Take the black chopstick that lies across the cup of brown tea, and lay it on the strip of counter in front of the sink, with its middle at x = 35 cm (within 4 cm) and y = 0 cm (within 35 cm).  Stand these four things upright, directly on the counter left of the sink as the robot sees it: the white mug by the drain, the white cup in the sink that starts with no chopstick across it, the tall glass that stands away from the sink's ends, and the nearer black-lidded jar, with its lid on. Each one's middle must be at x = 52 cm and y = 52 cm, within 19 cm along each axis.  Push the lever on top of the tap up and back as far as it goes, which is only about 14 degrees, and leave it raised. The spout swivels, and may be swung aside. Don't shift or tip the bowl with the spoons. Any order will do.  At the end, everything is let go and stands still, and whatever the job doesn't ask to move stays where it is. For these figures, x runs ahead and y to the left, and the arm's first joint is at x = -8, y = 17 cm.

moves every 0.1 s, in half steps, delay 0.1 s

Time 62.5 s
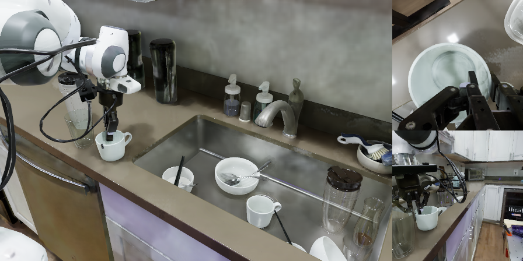C532 R430645469485598486459507591023e423535368

R498490512
R498488512
R498488512
R500490508
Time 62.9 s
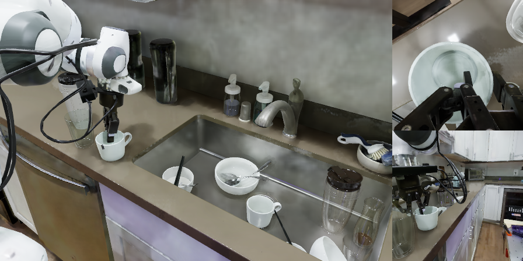C532 R430645470485598486459507591030e423535369

R498494506
hold
hold
R497502497
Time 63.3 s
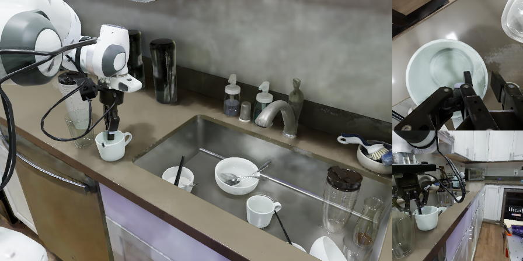C532 R430643471485598487459506591030e423535369

R502478501
R507454504
R517428505
R524412505
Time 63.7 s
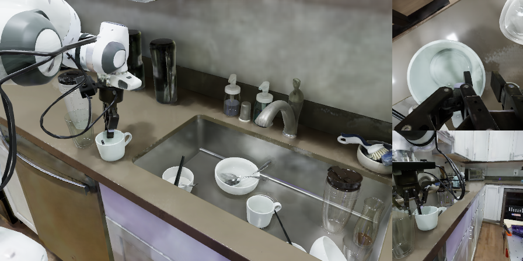C532 R430641472484598486458506591030e423535368

R543410490501496498500
R559416478502490499500
R573430463502482499500
R585444452502478499500
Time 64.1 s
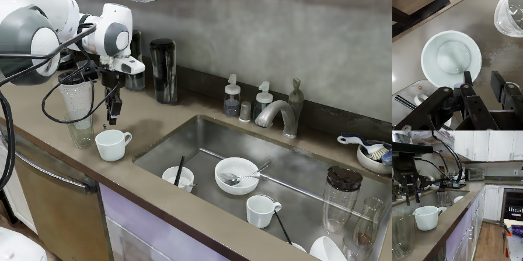C532 R435628472484598487456505590030e424534366

R591460446503478497500
R594472442503480497500
R593478440501482496500
R594488436501482496500
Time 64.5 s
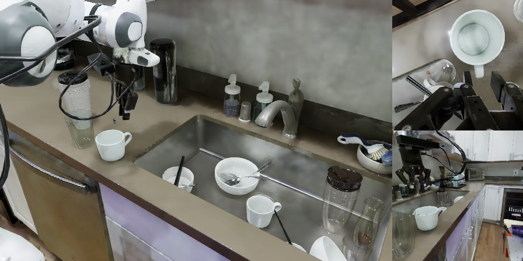C532 R447622467485598487448503585030e425532362

R593496434502480494500
R591500433502480494500
R591504433504474495500
R591506433506470495500
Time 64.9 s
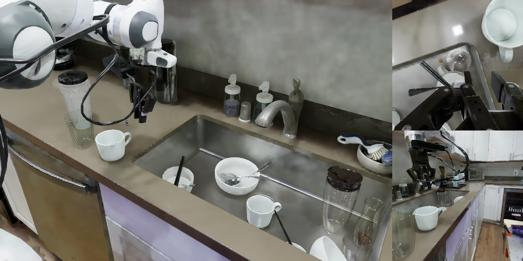C532 R460621460486598487441503581030e427531360

R592508436506466493500
R594512438508468494500
R592514442508468494500
R592516444508470494500
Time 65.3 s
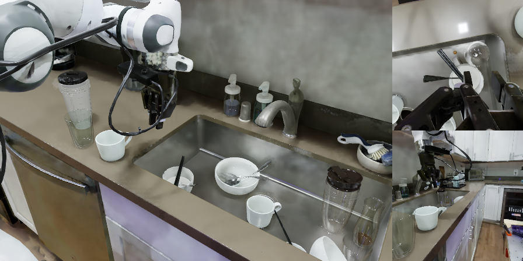C532 R473622452488598486430501571030e428531357

R594518444509472492500
R594520444509472492500
R592520444509472492500
R592520444508474494500
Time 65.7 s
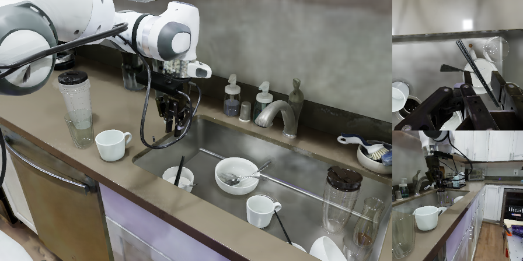C532 R487625446490599488421500561030e430531356

R592520444508474494500
R591520446506474493500
R593524448506474493500
R594526451506474493500
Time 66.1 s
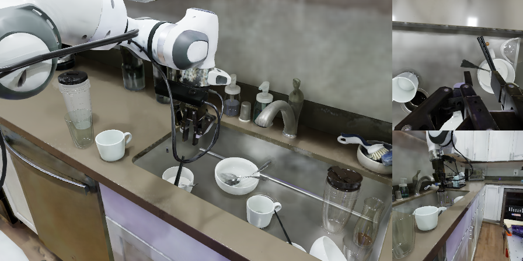C532 R499627438491599489414498552030e432531354

R596528451506474493500
R598530452506472493500
R598530452507470492500
R597530454507470492500
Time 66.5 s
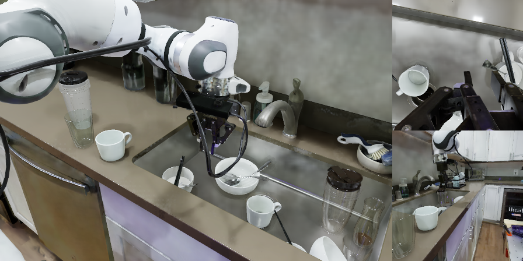C532 R511630432492599491409497541030e436532354

R597530456507468492500
R597532456506466493500
R599532456506466493500
R600534459506470493500
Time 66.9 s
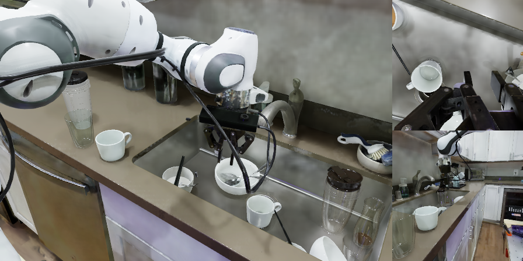C532 R524634425495600493404497527030e440533354

R601536461506474493500
R599538463506476495500
R598540465506478495500
R597544468507480496500
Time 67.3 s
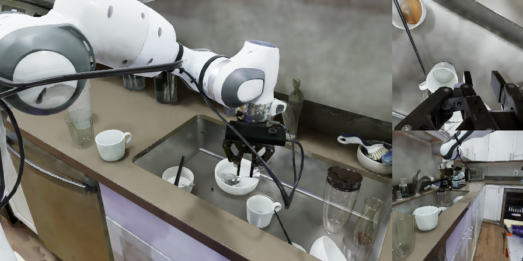C532 R536639418496600494401497515030e445536356

R595544470507480496500
R595550470507480496500
R592552471507480496500
R592554471509478497500
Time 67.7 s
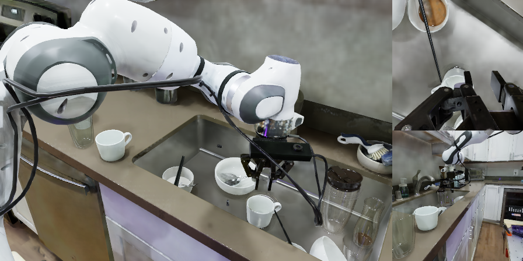C532 R548646412497600495400497505030e452540357

R590560472509476497500
R587562474510474495500
R580562478510476495500
R564548488508480494500
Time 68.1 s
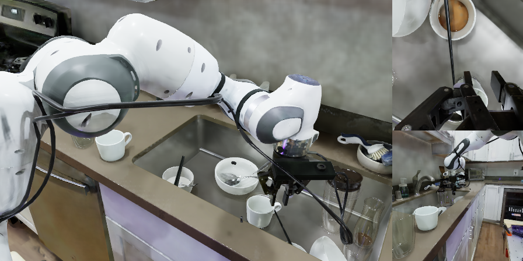C532 R558655406497600497400497494030e459545358

R549544496507488496500
R539538503506492495500
R532536505506496495500
R530532505506496495500
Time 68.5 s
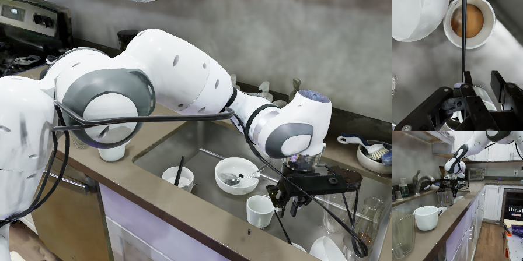C532 R563662404497600497401497488030e464550359

R526522504507498496500
R524518503507498496500
R520516504507498496500
R518516503506498493500
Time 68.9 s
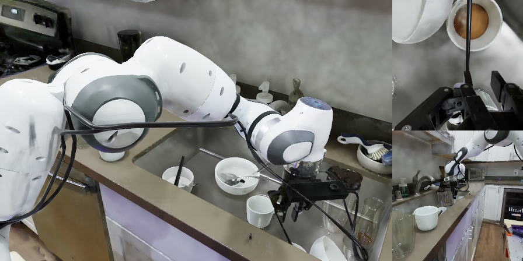C532 R565666404497600497401497488030e466552360

R517518505506498493500
R515520505506498495500
R513518504506498495500
R514512502506498495500
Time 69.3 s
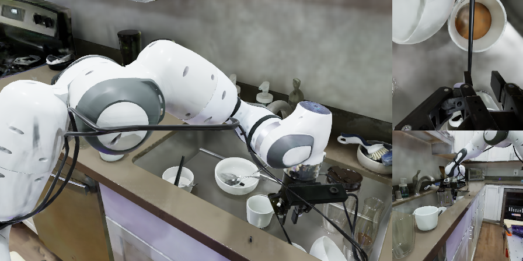C532 R565669404497600497401497488030e467553360

R516506503506498495500
R516502503506498495500
R516500503506498495500
R516500503506498495500
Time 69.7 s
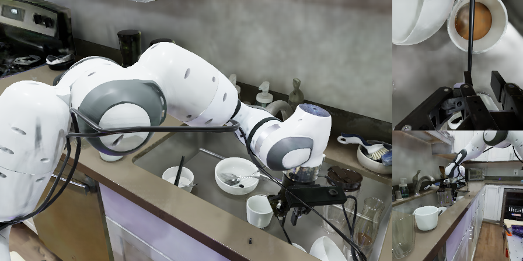C532 R565670404497600497401497487030e468554361

R516500503506498495500
R512500502506500495500
R508500502
hold
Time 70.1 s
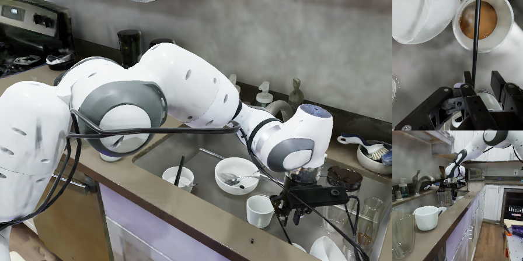C532 R567670404499600499401499487030e468554360

hold
R496500501
R496500499
R497500497
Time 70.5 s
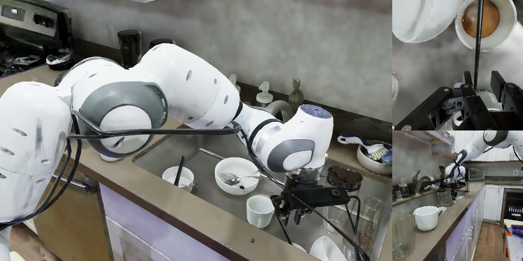C532 R567670405500600500401500487030e468554360

R497500497
R497500497
R497500497
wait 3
R498496499
R498516499
R498536499
R500554500
R502568501
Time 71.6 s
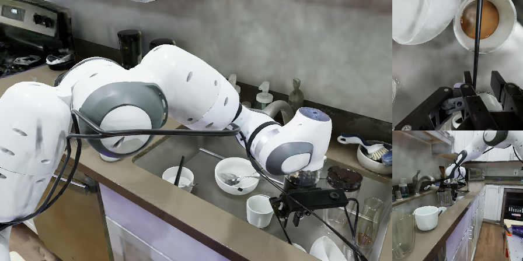C532 R567672404500600500401500487030e468554360

R505566504
R505558504
R507542506
R507532506
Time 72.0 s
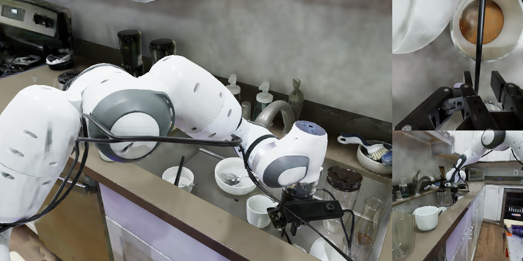C532 R566681403500600499401500487030e470557362

R508522507
R508516507
R508514507
R508512507
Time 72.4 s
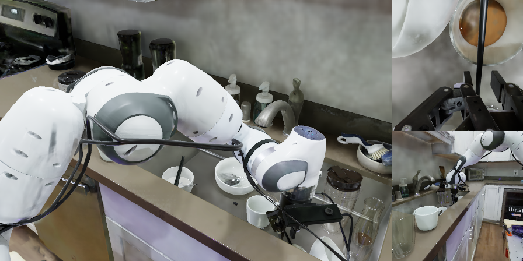C532 R566683403500600499401500488030e471559362

R508510509502500501470
R508510509502500501470
R508510507502498501474
R508508507500498500484
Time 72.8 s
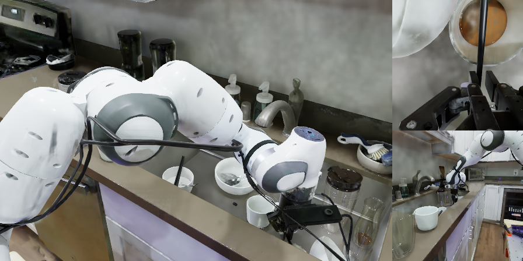C532 R566684403500600500401500488011e471559362

R509506505500500500494
R505506504500500500494
R501506502499500502494
R498506499
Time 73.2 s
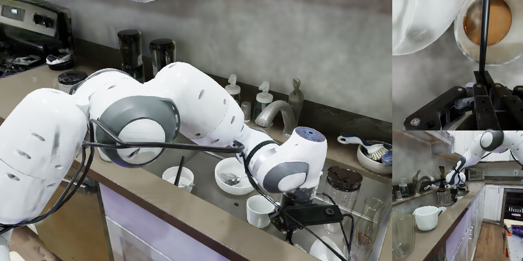C532 R567684404500600500401500487006e472560362

R496506499
R495504496
R493504496
R490480499
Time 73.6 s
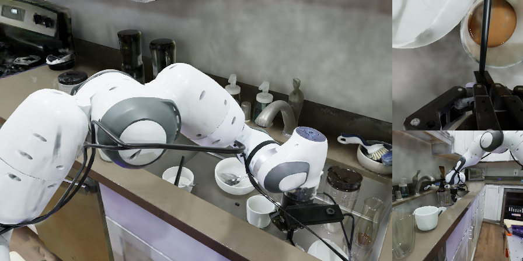C532 R568684405501600501401501487006e472560362

R486458504
R471422527
R460388549
R461366547
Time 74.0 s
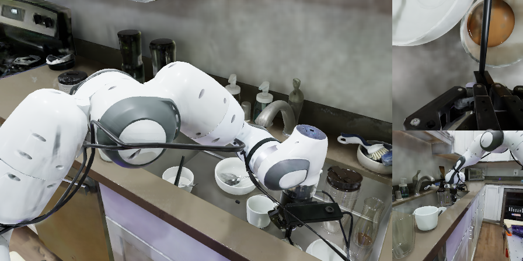C532 R566682407498600501401499486006e471559362

R467360534
R476350512
R485342495495504496494
R489364488495504496494
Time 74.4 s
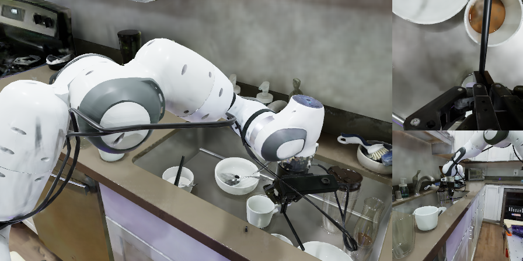C532 R563665414498600502401498485006e466552361

R492390485495504496494
R492420485493504496494
R494442484493504496494
R496458484493504496494
